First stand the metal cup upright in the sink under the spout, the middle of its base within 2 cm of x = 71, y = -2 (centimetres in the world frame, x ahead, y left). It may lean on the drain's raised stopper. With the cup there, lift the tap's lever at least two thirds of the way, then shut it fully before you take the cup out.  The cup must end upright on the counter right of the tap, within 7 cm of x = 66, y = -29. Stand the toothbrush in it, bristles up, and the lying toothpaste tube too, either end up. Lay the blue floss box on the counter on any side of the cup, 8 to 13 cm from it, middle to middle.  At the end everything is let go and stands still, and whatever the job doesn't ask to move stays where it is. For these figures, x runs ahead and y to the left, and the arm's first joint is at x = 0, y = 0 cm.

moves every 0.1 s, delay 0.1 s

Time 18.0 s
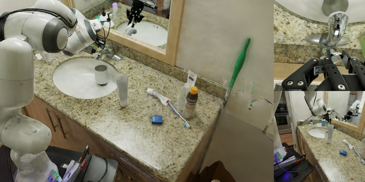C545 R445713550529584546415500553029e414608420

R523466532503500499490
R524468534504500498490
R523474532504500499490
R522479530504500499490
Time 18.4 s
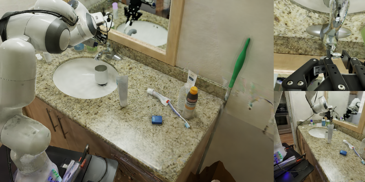C545 R449706555529585544415501553029e415608421

R518484525504499499490
R514488520504499499490
R511491516503499499490
R510492513503499499490
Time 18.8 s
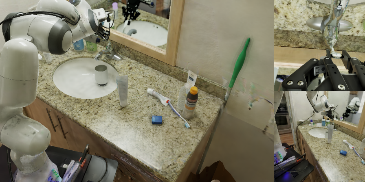C545 R452703559529585545415501553029e416610422

R509493512503499499490
R508493512503500499490
R508494511503500499490
R508494511503500499490
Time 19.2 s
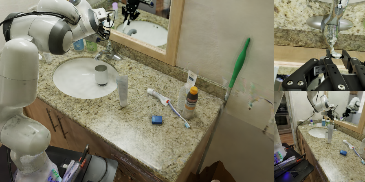C545 R452703560529584545415501553029e416610422

R508494510503499499490
R502499503503499499490
R497503496503499499490
R491510487503499499490
R485518478503500499490
R480526473
R477533468
R477536468
